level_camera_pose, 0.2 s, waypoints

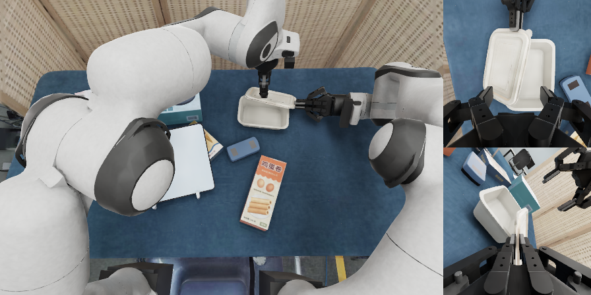R 278 760 482, -96 22 18, -7 -80 59, 6. L 141 671 498, 15 99 -2, -12 0 -99, 70. Camera 826, 0 92 38, 100 0 0
R570690370404522518493420559006 L535668374515599498488500401070

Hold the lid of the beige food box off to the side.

R570690370404521517492419558000 L535668374516599498488500401070
